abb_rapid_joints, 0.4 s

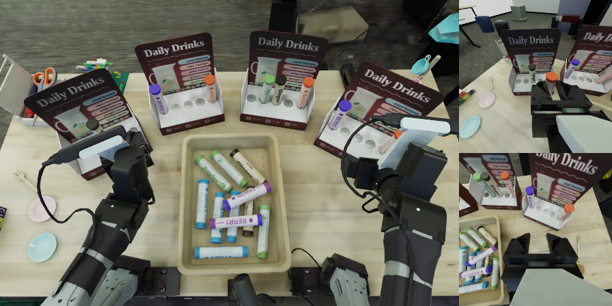R joints -22 50 49 -44 -11 -11, 272 -323 184, 70 -9 -71, -13 -99 0, 49. L joints -12 55 29 3 -38 -12, 337 296 200, 84 45 -31, 47 -88 -3, 26. Camera -13 3 844, 43 1 -90, 0 -100 -2
T_ROB_R: MoveAbsJ [-22.2,50.3,49.0,-44.5,-10.5,-10.7], vmax, fine, tool0;
T_ROB_R: g_MoveTo 49.2;
T_ROB_L: MoveAbsJ [-11.8,54.7,28.8,3.0,-37.6,-12.3], vmax, fine, tool0;
T_ROB_L: g_MoveTo 26.4;

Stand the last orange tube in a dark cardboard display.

T_ROB_R: g_MoveTo 50.4;
T_ROB_L: MoveAbsJ [-10.5,58.9,29.6,13.7,-37.1,-11.8], vmax, fine, tool0;
T_ROB_L: g_MoveTo 9.9;
